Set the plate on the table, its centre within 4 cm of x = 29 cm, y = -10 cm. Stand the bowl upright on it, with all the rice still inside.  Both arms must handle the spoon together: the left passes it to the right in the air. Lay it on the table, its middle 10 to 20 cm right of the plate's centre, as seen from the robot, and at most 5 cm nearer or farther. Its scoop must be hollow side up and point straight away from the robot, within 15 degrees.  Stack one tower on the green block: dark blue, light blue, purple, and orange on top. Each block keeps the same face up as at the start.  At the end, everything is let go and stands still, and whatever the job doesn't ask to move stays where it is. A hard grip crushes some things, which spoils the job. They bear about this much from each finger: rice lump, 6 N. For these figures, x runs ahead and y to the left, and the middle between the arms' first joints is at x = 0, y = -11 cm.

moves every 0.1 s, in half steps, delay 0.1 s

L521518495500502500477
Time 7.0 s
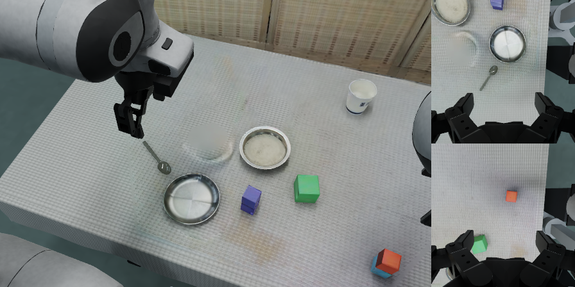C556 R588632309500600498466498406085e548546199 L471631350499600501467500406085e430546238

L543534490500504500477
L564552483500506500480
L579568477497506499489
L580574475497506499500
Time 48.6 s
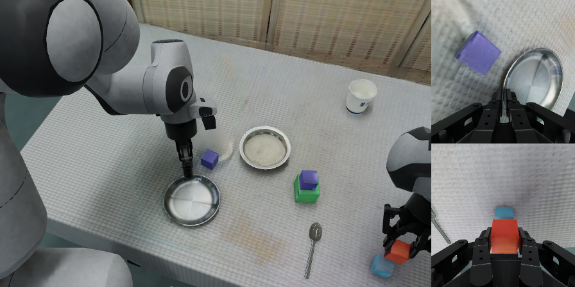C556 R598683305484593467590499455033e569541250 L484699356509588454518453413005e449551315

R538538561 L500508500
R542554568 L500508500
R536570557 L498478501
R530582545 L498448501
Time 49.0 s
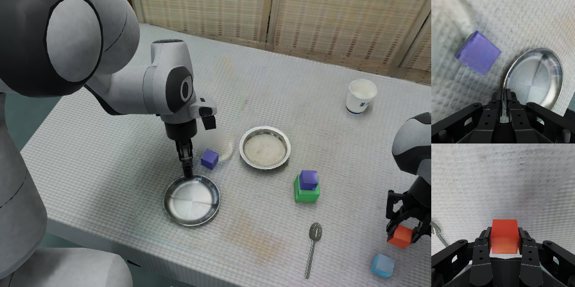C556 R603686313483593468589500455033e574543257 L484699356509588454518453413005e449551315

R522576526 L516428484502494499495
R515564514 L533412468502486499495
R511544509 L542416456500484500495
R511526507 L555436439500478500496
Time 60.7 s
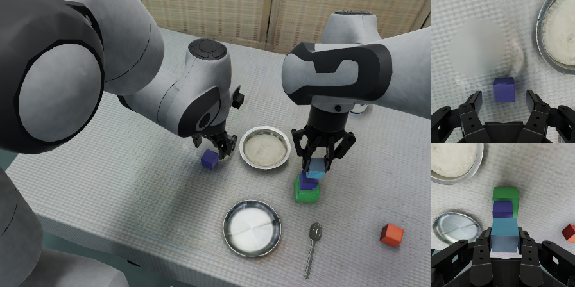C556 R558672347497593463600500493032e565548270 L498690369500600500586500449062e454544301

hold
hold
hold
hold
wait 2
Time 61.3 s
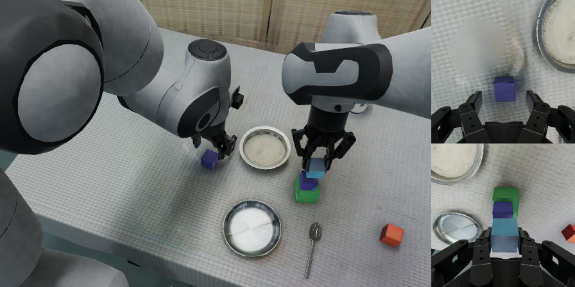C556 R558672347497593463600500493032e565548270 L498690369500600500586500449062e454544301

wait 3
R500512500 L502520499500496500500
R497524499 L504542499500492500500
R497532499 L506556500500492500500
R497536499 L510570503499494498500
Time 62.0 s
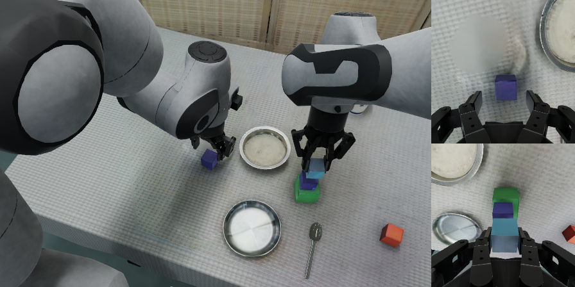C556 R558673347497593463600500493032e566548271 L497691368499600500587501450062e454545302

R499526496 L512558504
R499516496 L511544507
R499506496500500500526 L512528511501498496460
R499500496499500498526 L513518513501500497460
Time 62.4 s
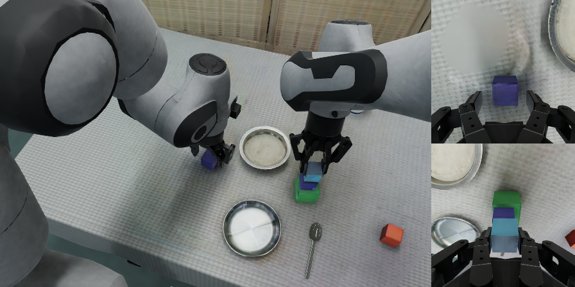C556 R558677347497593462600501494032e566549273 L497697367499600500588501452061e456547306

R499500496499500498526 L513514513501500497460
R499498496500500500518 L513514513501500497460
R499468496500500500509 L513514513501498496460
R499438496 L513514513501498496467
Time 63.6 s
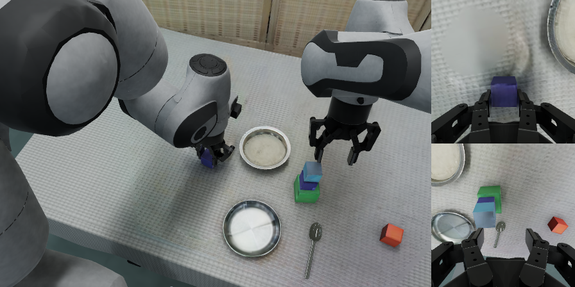C556 R568663345498595468599497486058e565544261 L497696367499600501588501452033e456546305

R570524419522518503500 L514408504499498496490
R566528421522518503500 L515396501
R540518438516512503500 L513422500
R539518440518512502500 L527430493499498496490
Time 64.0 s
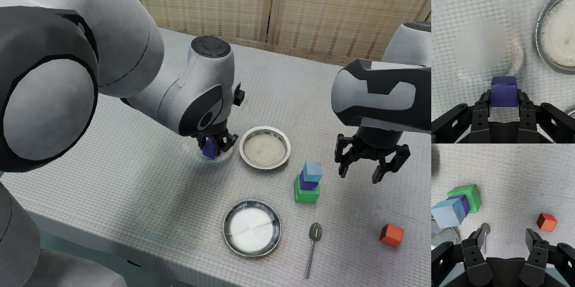C556 R580668337497597476597497476058e564541253 L499684368499600501589502454033e454543296

R541522442520514502500 L542438486497494497490
R553528438522516501500 L558436478495492497490
R540520444516512503500 L551452483495492497490
R544522443517512501500 L565460480497490497490
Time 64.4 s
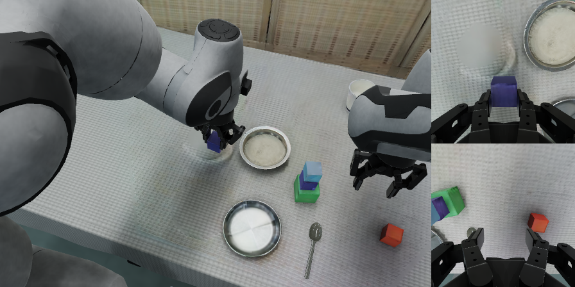C556 R589672332497599483595497470058e564540249 L503675366499600502590502456033e453540288

R547522444519514500500 L576468476497486497490
R555528439520516497500 L592472471496482495490
R539520447515512499500 L576480476494486496490
R539524447515512499500 L581480477494486496490
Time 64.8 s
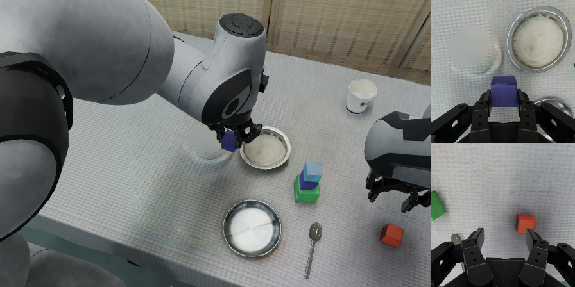C556 R597677326498600490593498462058e565540247 L512670363499600503592502461033e454540285

R538528451516510499500 L583478476495482497490
R546538449518512496500 L595476474495480497490
R533530455512508498500 L578484480495486497490
R518534464508506499500 L581486479495486497490
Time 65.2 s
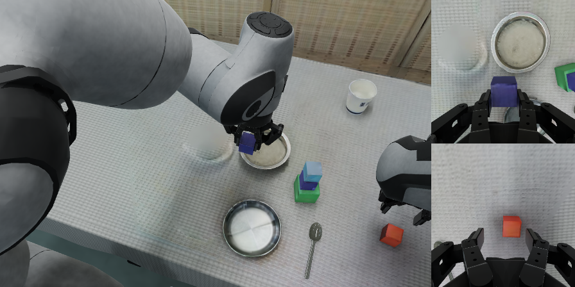C556 R604682321500600497590499457058e567540247 L522666359499600503595502468033e455540284

R505538477 L584488480493484498490
R501546485 L596486478493482498490
R499538485 L607484474493482498490
R502526487 L612484475493482498490
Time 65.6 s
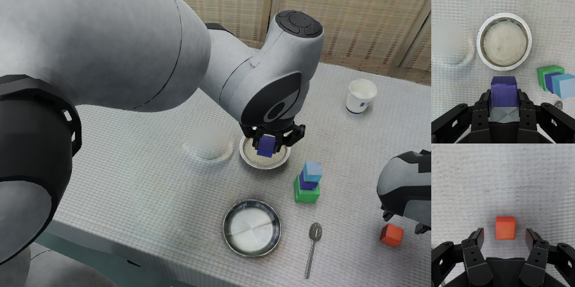C556 R606686319500600499589499455058e569540248 L532663354499600503597501476033e456540284

R504514486 L612484475493482498490
R504506488 L608490476493482498490
R504502488 L599494481494484500490
R504500488 L588498485494486500490
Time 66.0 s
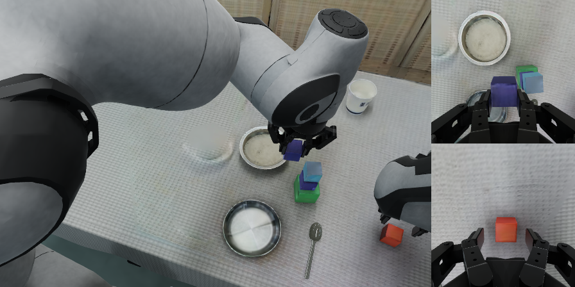C556 R605689319500600499589500455058e570541251 L545659349500600503599500485033e459541286

R504502488 L576502489494488500490
R504502488 L567504492494490500490
R504502488 L552514497494492500490
R504502488 L540522499494496500490
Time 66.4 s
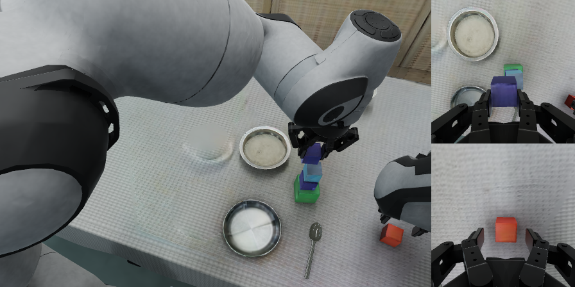C556 R605689319500600499589500455058e570541251 L553657347500600503600500491033e462542289

R504502488 L532528502494498500490
R502502489 L528530501494498500490
R499500490 L528530503
R496500495 L530530502
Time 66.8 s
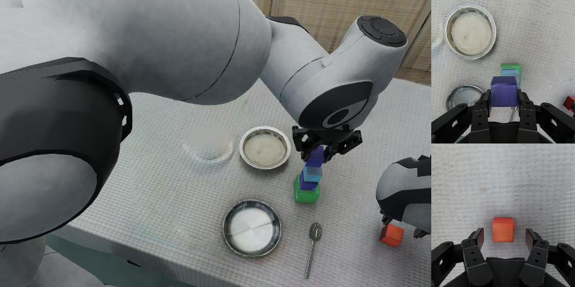C556 R606689318500600499589500455058e570541251 L555660346499600502600502493033e464543291

R495498497 L531526504
R494496500 L531520504
R494496502 L529516505498500494490
R496496501 L528512507498500494490
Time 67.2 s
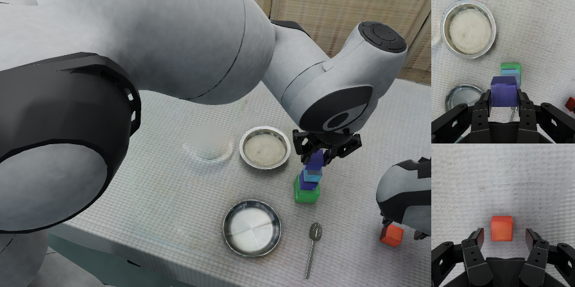C556 R606689317500600499589500455058e570541251 L555662346498600501600502493033e465544293

R496496501 L525510506
R496496501 L525510506
R494496502 L523510507
R494496502 L523512507
R494496502 L523512505
R494496502 L523512505
R494496502 L523512505
R494496502 L523512505
R496496501 L523512505
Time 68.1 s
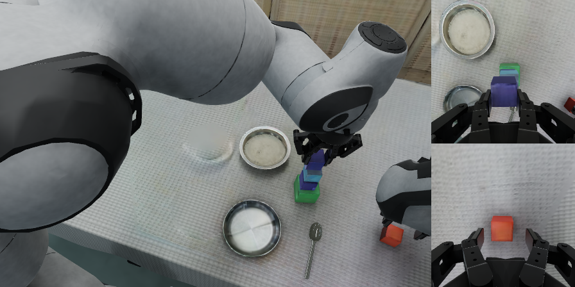C556 R606689317500600499589500455058e570541251 L556662346498600501600502493033e465544293

R498496501 L521510506
R499496498 L518506504
R499496498 L513502502
R499496498 L509500501
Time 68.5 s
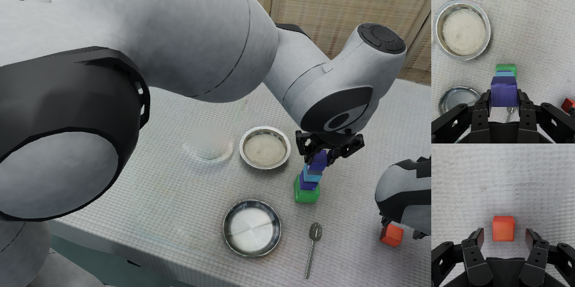C556 R606689317500600499589500455058e570541251 L558664346500600501600500493033e466545295

R499496498 L506498500
R499496498 L504498499
R499496498 L504498499
R499496498 L504498499
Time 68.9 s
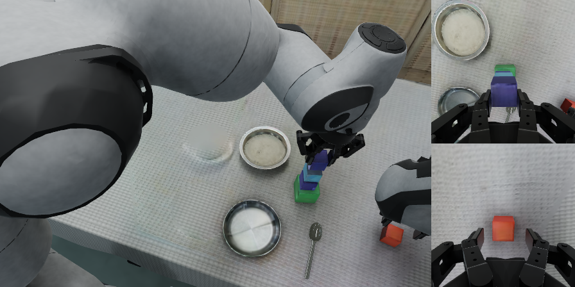C556 R606689317500600500589500455058e570541250 L558664346500600500600500493033e466545295

L504498499
L504498499
L504498499
hold
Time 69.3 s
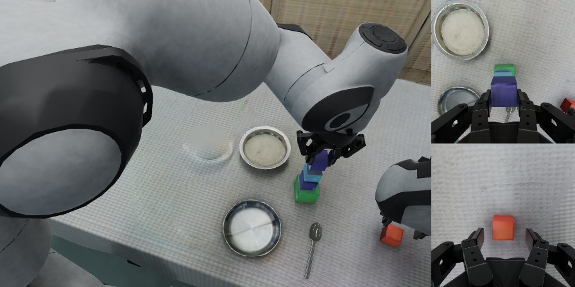C556 R606689317500600500589500455058e570541250 L558664346500600500600500493033e466545295

hold
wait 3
R498524501 L498506494
R496546501500502500500 L497512486
R497562503 L497518486
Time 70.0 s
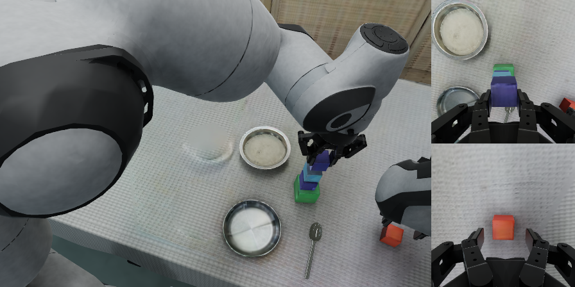C556 R606689317500600500589500455058e570541250 L559664346500600500600500493033e466545296

R499576504 L496524489
R502562506 L495520491
R503546508 L494514494
R504528511498502501460 L494508494500500500525
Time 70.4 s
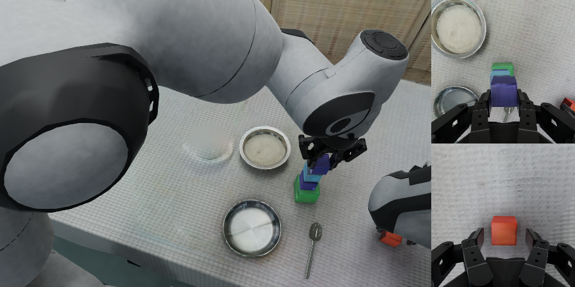C556 R605696316500600500589500455058e573543256 L559666345500600500600500493033e467546297

R505516515500502500460 L492502494500500500525
R508510516499502498460 L492500494502500499525
R508510516499502498460 L492500494502500499518
R507510515499502498465 L492470494502500499510
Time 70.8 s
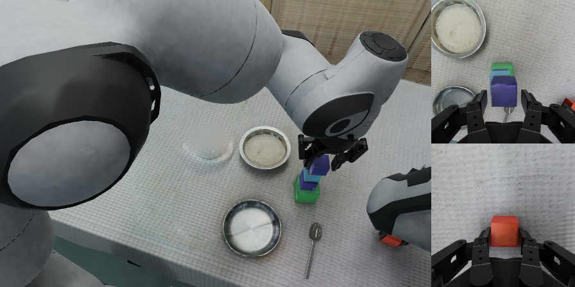C556 R605698316499600500589501455034e574543257 L559667345500600500600500493053e467546297

R505512515500502500467 L492440494
R504512513500502500467 L492440494
R504512513500502500467 L474426505499502498500
R505512515 L458420514496504495500
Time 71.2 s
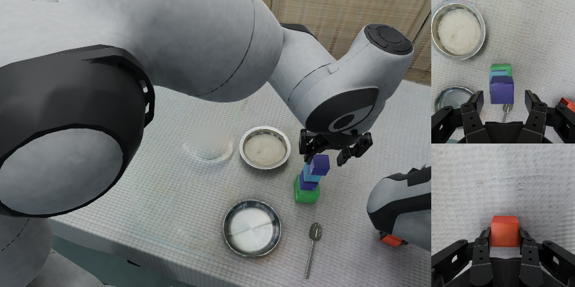C556 R605698316499600500589501455033e574543257 L560662346501600501600499493058e466545295

R505512515 L450424519496508495500
R505500515 L433448533497510491474
R505486515 L421476542496514489474
R504474513 L410502545496516487477
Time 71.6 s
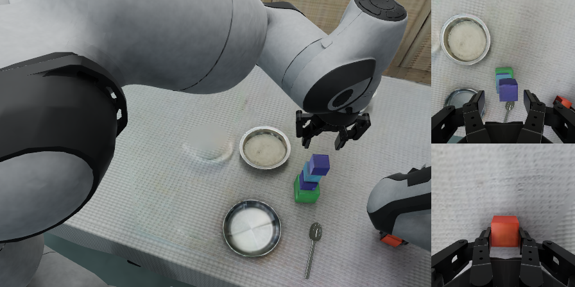C556 R605697316499600500589501455033e574543257 L556653351504600501600496491051e462543291

R504458511 L408526546495516485486
R503444509 L412538545497516484495
R501434508 L417544541499514484500
R500446506 L438530523500512487500
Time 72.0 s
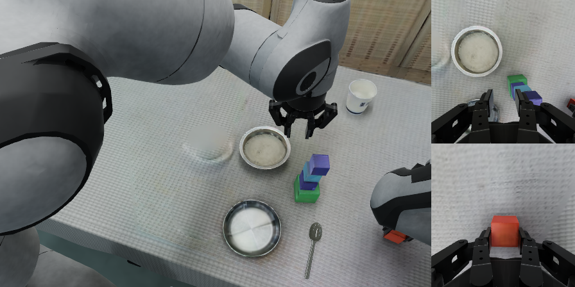C556 R606693317500600500589501454033e572542253 L545657360510599498598489485032e459542291

R498454507 L443532524498512488500
R497464503 L444536527497512486500
R496468501 L438546536497512484500
R496476501 L450538527498510488500
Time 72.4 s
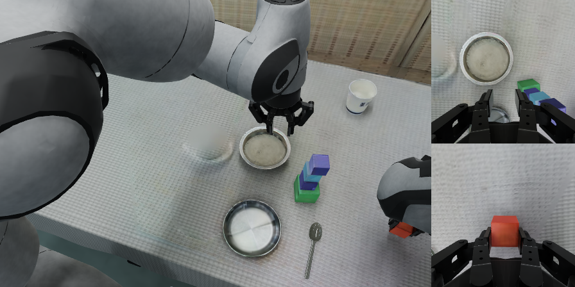C556 R606686317500600501589501454033e568540248 L537662365515599496597484480032e458542292

R496484501 L448544533498510488500
R497490503 L450546534497512486500
R496496501 L444552540497512484500
R496498501 L453542531498510488500
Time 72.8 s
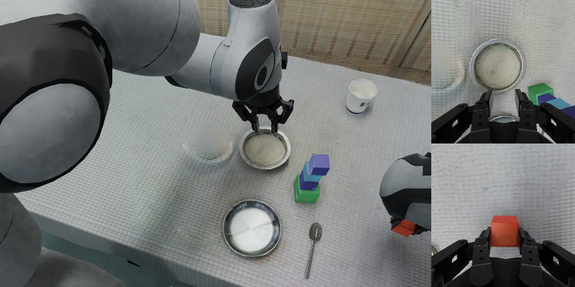C556 R606684317500600501589501454033e567539245 L530668371520598494595479476032e457543297

R496498501 L455544530498508488500
R496498501 L464544525498508488500
R496498501 L468542524500508487500
R499498503 L468540524501508489500
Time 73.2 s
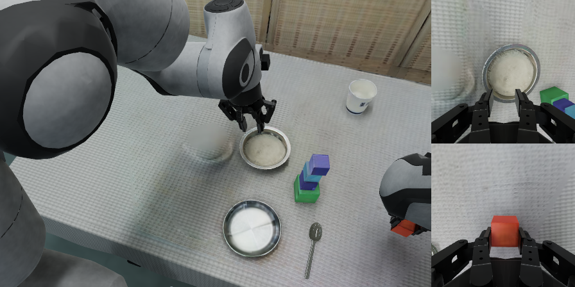C556 R606684317500600501589501454033e567539245 L524675376524597492593475473032e457545302

R501496504 L473532520499506492500
R503496503 L483528512500506494500
R505496503 L492522509500504494500
R505498503 L498520507502502493500
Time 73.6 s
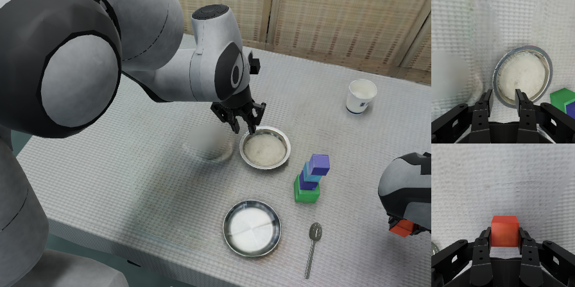C556 R605684317499600500589501455033e567539245 L520681378525596491592473471032e457547307

R505498503 L498518507502502493500
R505498503 L498518507
R505498503 L497520505
R505498503 L497518505
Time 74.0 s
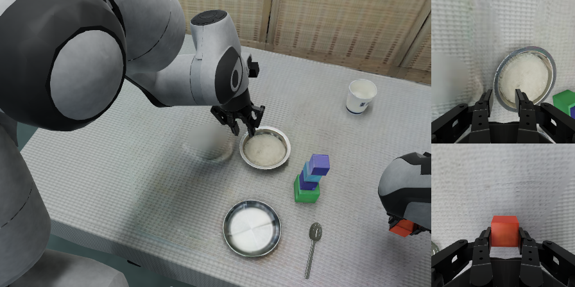C556 R605684317499600500589501455033e567539245 L520684379526596491591472470032e457548309

R505498503 L497512505
R505498503 L497506505
R504500501 L497502505
L497498505
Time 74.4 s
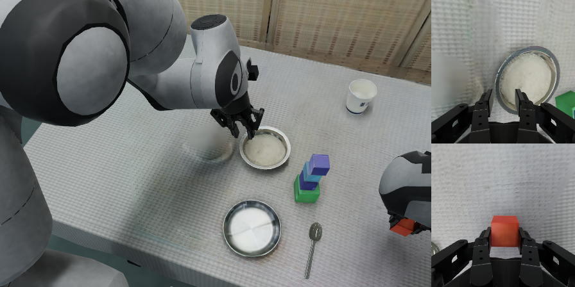C556 R605684317499600500589501454033e567539245 L520686379526596491591472470032e457549310

L495498504
L495498504
L495498504
L495498504
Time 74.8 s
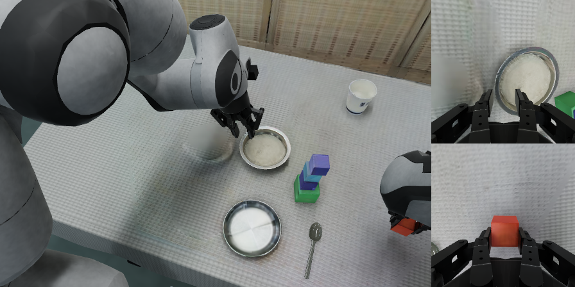C556 R605684317499600500589501454033e567539245 L520686379527596491591471470032e457549310

L495498504
L495500504
L496500501
hold
hold
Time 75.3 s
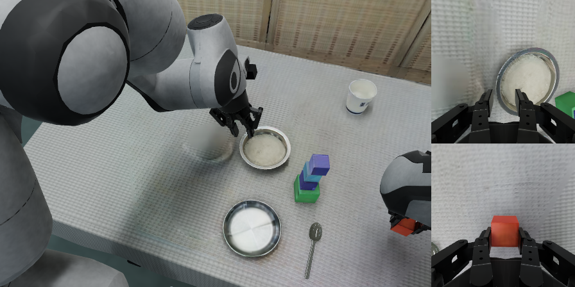C556 R605684317499600500589501454033e567539245 L520686380528596491591471470032e457549311

hold
R500474500 L502514499
R500446500 L503530501
R496418506499498498490 L504538501
R491396510 L506542500
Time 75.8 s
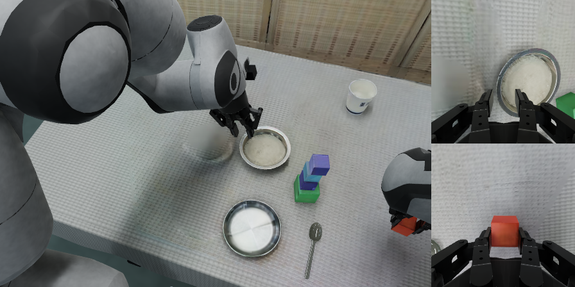C556 R605682317499600499589501454033e566539243 L520687380528596491591471470032e457550312

R484392510503496497490 L508538499
R462406519504492499490 L513532500
R440424529504486499490 L515526501
R426440536502484499490 L515522501
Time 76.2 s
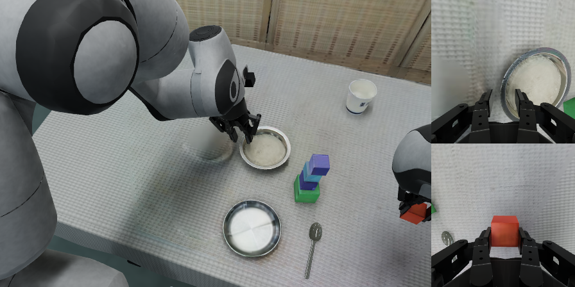C556 R604668320500600499590500457033e560538234 L520693380528596491591471470032e458552315

R417454541502482499490 L513514500
R416460545503482501490 L511508501
R418464545501482502490 L509504501
R419462547501482502490 L509502501
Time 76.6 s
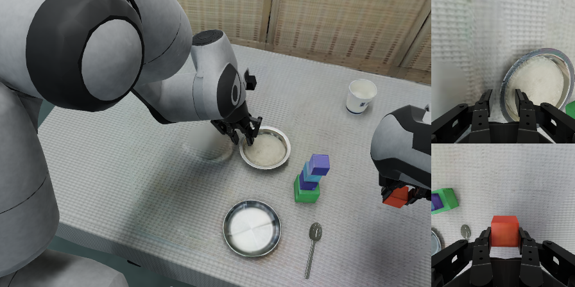C556 R592661325500600499594500466033e556538230 L521695379528596491591470470032e459554317

R417462547501482502490 L507500502
R419462548503484501490 L506502500
R417464549503484501490 L506502500500500500468
R417464549501484502490 L506502500500500500468
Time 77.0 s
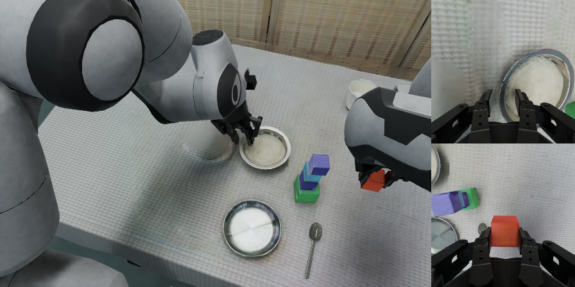C556 R581656332500600500597500476033e555538230 L521695380528595491591470470030e459554317

R419466547500484500490 L506502500500500500471
R418470551501482502490 L506502500500500500480
R415476554499482503490 L506502500500500500489
R421482552499484503490 L506502500500500500489
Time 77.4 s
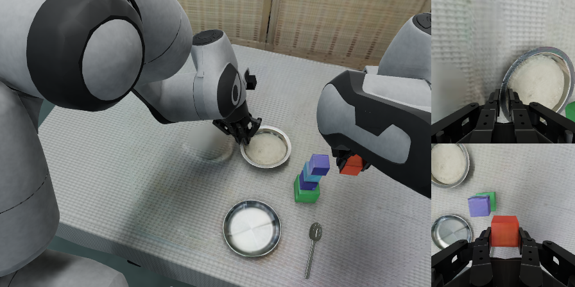C556 R569651338501600501599499487033e554538230 L521695380528595491591470470011e459554317

R440512541497490503490 L506502498500502500489
R460538531499494503490 L504502499
R481540519
R491532518
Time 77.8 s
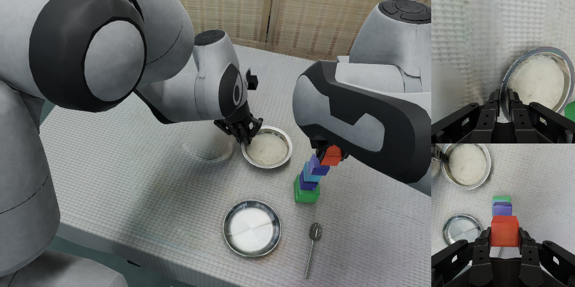C556 R560651342500600499600500493033e555538234 L522695380528595491590470469011e459554317

R496518518 L499476496
R498506518 L498452494
R497502516 L492444465499510503490
R497500516 L486438435499518503490
